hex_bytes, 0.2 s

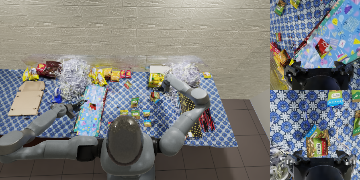R 243 1252 650, -23 97 4, -97 -23 12, 101. L -449 1179 492, 31 81 50, -63 57 -53, 101. Camera 1339, 1 88 48, 100 -1 0

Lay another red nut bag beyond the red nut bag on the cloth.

7CC82782082886B77F01080080080080080080000A
